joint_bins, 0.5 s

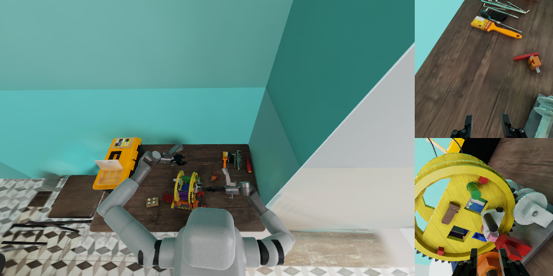R joints 16 38 -32 -104 84 52 15, 366 17 143, 10 95 -29, 48 -30 -82, 29. L joints -86 55 90 -81 -54 26 -46, 562 179 203, 34 -64 -69, -91 -41 -7, 40. Camera -48 -1 1192, 64 1 -77, 0 -100 -1

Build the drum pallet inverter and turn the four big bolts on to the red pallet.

111 141 139 68 176 111 22 106 123 82 121 135 117 208 158 145
